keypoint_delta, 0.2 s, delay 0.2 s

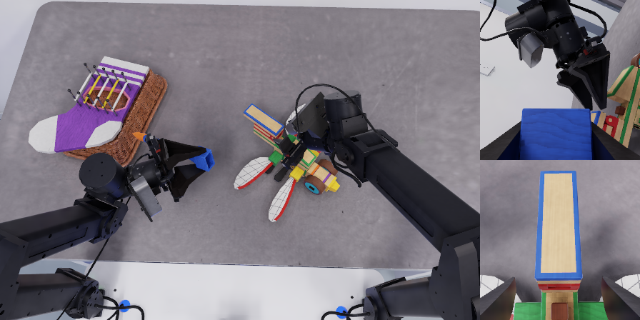R 102 708 371, -57 68 46, 64 1 77, 57. L -70 631 275, 96 -5 29, 15 93 -34, 40. Camera 824, 0 92 39, 100 0 0

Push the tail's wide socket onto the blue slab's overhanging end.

R500500500497500497503500503 L498497493497481511503507490
